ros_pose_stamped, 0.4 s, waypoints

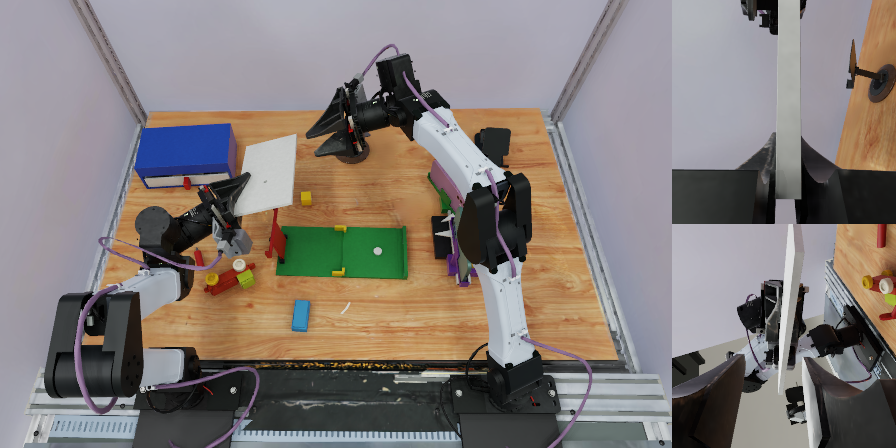R 403 58 283, -7 96 -26, -14 -26 -95, 41. L 337 186 247, 55 -83 12, -19 -26 -95, 6. Camera -196 -4 958, 52 2 -85, 1 -100 -2
right_pose: {position: {x: 0.4033, y: 0.0582, z: 0.2835}, orientation: {x: -0.792, y: 0.032, z: 0.071, w: 0.606}}
right_gripper: {position: 0.0410}
left_pose: {position: {x: 0.3368, y: 0.1864, z: 0.2465}, orientation: {x: -0.287, y: 0.599, z: -0.741, w: 0.102}}
left_gripper: {position: 0.0060}

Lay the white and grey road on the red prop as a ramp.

right_pose: {position: {x: 0.4037, y: 0.0581, z: 0.2864}, orientation: {x: -0.792, y: 0.031, z: 0.066, w: 0.606}}
right_gripper: {position: 0.0419}
left_pose: {position: {x: 0.3343, y: 0.1873, z: 0.2568}, orientation: {x: -0.271, y: 0.595, z: -0.747, w: 0.121}}
left_gripper: {position: 0.0000}
